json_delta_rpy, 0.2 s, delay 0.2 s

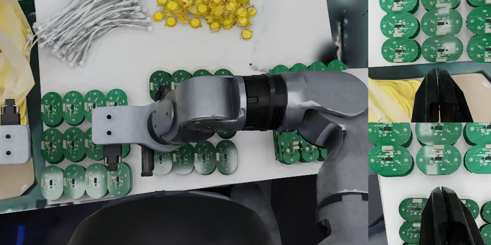R 182 60 50, -1 40 -91, 100 -3 -2, 0. L 185 222 59, 12 -44 -89, -99 3 -14, 0. Camera 100 -2 726, 15 -1 -99, -6 -100 0

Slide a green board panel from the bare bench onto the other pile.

{"right": {"position": {"x": -0.5, "y": 0.0, "z": -0.4}}, "left": {"position": {"x": 0.6, "y": -0.7, "z": -0.1}}}
